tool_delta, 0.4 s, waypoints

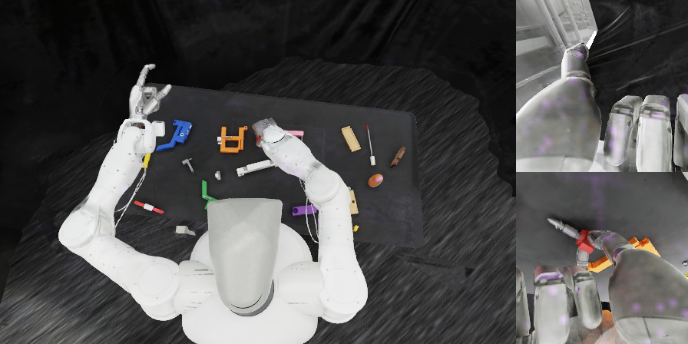R -10 1269 539, -11 99 0, 7 1 -100, 8, tips -39 -88 193, -39 -102 194, -24 -78 98, -3 -82 92, 18 -87 80. L -314 905 593, 80 -15 59, -56 19 81, 95, tips -58 42 199, -60 154 197, -25 75 101, -5 78 96, 15 80 86. Camera 1288, -1 96 30, 100 1 0

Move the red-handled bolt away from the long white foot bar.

R495499465500500499492 L500500500
